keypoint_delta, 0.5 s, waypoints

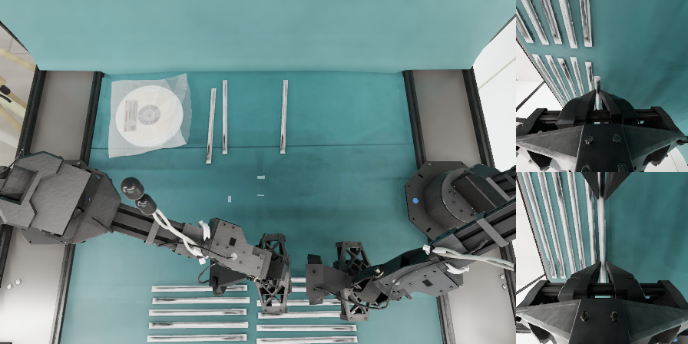R 171 772 -19, -21 98 -1, 1 1 100, 7. L 50 755 -18, 24 96 -11, 0 12 99, 7. Camera 796, 0 96 29, 100 1 0

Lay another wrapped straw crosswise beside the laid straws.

R500509503501502506501501497 L498523501491502497491504506
